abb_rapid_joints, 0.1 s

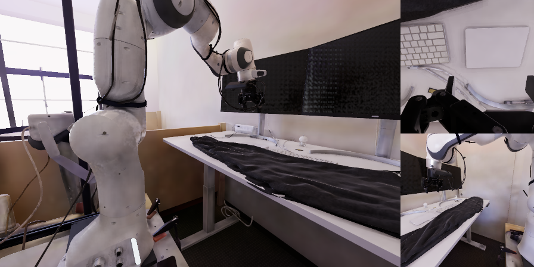R joints -25 6 39 -103 -9 126 19, 653 135 210, 29 3 -96, 1 100 3, 87. Camera -40 -444 242, 53 83 -17, 84 -54 0
MoveAbsJ [-25.2,6.1,39.4,-103.1,-8.6,125.8,19.0], vmax, fine, tool0;
g_MoveTo 86.7;

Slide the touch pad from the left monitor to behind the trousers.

MoveAbsJ [-27.8,-6.3,38.0,-112.1,-0.5,126.9,11.8], vmax, fine, tool0;
